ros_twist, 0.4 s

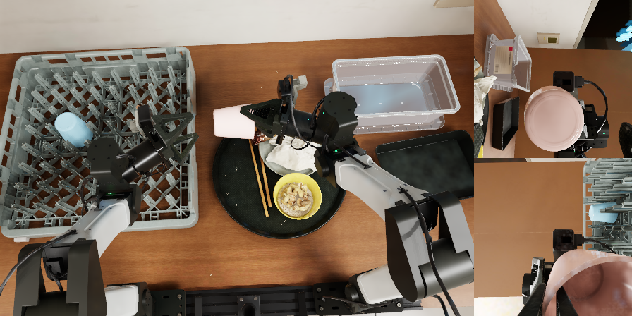R 374 -10 255, 33 94 -1, -2 0 -100, 8. L 358 111 222, 55 -83 -1, 3 1 100, 89. Camera 24 18 881, 37 0 -93, -5 -100 -1

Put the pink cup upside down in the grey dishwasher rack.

right_twist: {linear: {x: 0.001, y: -0.001, z: 0.003}, angular: {x: 0.00, y: 0.00, z: 0.00}}
right_gripper: {position: 0.000}
left_twist: {linear: {x: 0.011, y: -0.053, z: 0.001}, angular: {x: 0.09, y: 0.03, z: -0.15}}
left_gripper: {position: 0.089}
